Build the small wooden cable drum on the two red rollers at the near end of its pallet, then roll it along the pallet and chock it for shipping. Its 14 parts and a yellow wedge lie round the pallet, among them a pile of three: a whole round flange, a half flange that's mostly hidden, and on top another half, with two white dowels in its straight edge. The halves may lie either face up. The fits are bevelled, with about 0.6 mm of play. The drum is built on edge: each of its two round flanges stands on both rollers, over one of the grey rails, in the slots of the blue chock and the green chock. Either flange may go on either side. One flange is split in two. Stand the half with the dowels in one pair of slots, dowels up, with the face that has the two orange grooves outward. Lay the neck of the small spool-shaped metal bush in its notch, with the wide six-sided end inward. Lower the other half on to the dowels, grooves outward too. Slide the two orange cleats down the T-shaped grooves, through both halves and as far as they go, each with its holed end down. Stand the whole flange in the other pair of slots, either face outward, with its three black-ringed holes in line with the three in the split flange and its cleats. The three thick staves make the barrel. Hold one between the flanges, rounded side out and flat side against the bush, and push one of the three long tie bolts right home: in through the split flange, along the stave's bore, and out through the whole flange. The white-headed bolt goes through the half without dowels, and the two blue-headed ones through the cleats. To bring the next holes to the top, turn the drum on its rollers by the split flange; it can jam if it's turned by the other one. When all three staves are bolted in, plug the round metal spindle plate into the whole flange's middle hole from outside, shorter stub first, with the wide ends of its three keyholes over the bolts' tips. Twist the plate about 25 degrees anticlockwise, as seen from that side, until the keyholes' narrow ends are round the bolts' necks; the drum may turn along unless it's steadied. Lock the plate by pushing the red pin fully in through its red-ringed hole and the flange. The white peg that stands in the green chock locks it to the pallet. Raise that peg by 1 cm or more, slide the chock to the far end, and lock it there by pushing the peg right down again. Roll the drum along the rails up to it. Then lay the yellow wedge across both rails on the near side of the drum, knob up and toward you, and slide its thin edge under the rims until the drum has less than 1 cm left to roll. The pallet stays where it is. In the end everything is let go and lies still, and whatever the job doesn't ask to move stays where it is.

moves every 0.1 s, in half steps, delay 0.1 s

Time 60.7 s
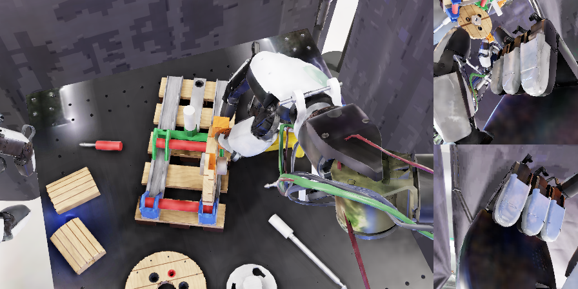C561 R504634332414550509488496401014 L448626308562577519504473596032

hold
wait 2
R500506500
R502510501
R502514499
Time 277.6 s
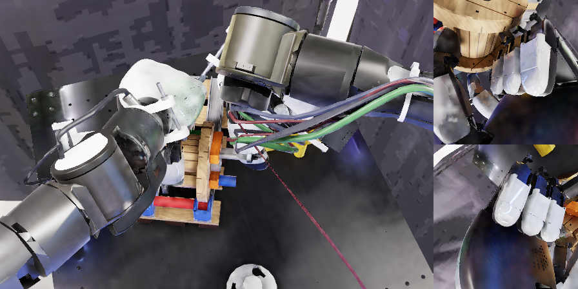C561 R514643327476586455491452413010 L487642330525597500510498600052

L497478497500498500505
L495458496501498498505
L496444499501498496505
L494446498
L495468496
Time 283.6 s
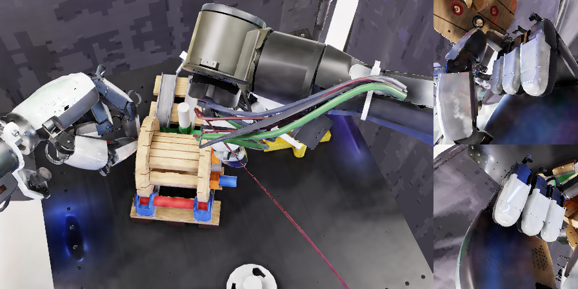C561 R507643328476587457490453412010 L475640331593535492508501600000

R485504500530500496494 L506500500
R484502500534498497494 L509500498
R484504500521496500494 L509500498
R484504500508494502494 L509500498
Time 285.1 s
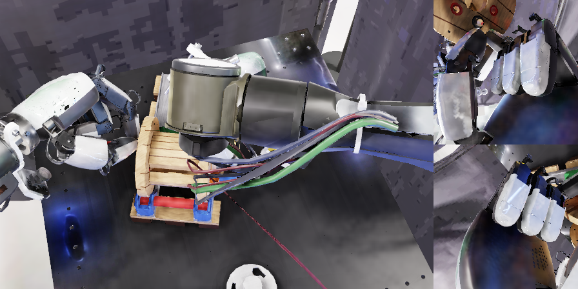C561 R506643328480594473487470405010 L475640331593536493508501600000

R485502500
R485502500
R485502500
R500500500501500502494 L496502499
R512498501500502500494 L490502497
R516496502 L471502500
R516496500 L451502503
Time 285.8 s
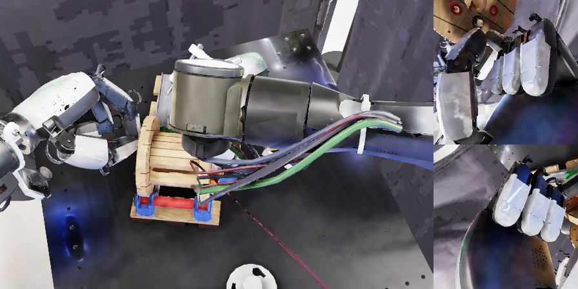C561 R507643328479594473488470405010 L475640331594534491509501600000

R516496500500502500522 L435490486508494517500
R516498500499502498522 L421478472516486531500
R529488500499502496515 L410464458517482536500
R545476502500504494510 L398458457517478536500
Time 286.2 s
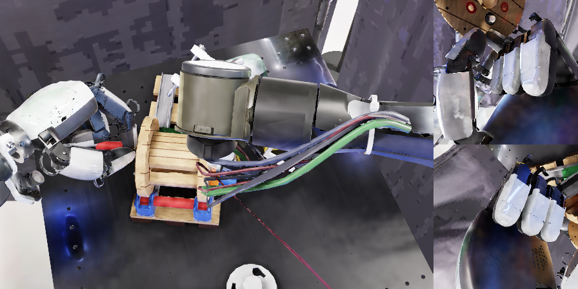C561 R506643327476593473491470405019 L472637325589545492513493599000

R556470501500504494507 L394462456517478536500
R562468502500506494506 L397462453517478536500
R551482504500506494505 L419474471510482524500
R538490506500506494505 L424476473507482521500
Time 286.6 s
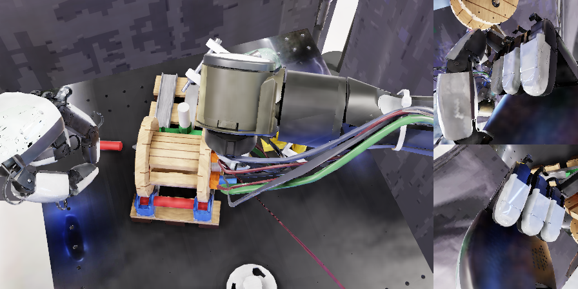C561 R511638326476593473491470405021 L463631317580560503509483598000

R528496506500506494505 L424482473510484525500
R524498504498506493505 L427480470510484525500
R524498504498506493500 L435486480504484516500
R524498504500506494500 L440486483503486513500
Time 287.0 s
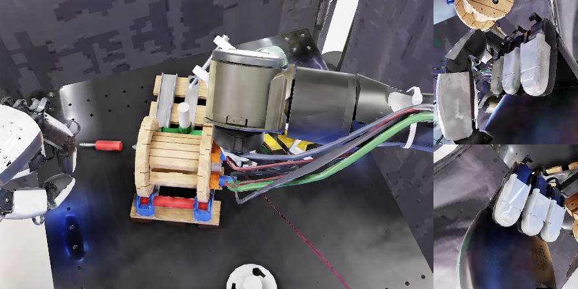C561 R512638326477593472490469405022 L458628313573567510508477597000

R515496504501504496500 L440490485503488518500
R511498505 L442488484505488518500
R506498502 L444488486505486514500
L445490487503488511500
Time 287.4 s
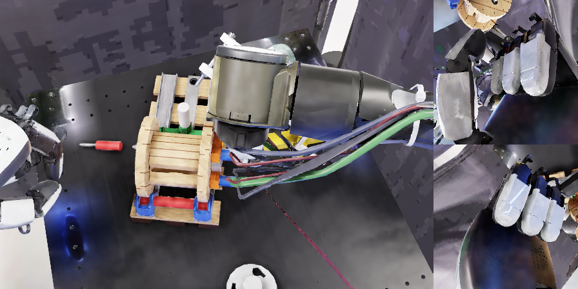C561 R514638327478594473488470406022 L455627310569572514508474596000

L447492488503488513500
L447492488502488515500
L449490488503488513500
L452494493501490511500
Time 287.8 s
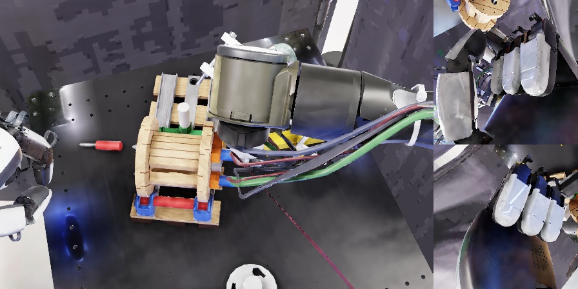C561 R514638327478594473488470406022 L453626308565574516508472596000

L455496496500490508500
L459498499498490508500
L459498499498490508500
L459498499500490508500
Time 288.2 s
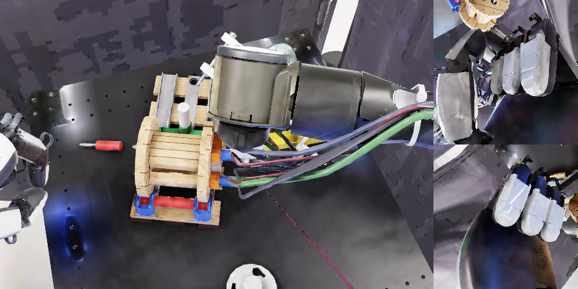C561 R514638327478594473488470405022 L453625308566574516508472596000

L459500499500490508500
L469498500498492506500
L481498501
L489498501
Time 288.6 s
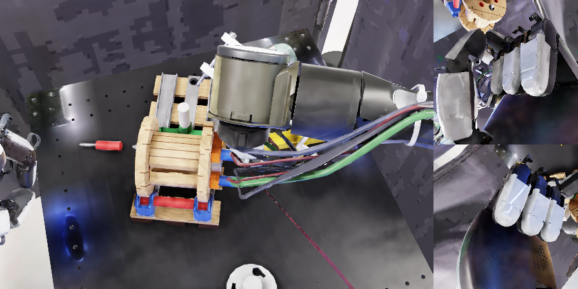C561 R514638327478594473488470405022 L449625308562576518505472596000

L494500500
hold
hold
hold
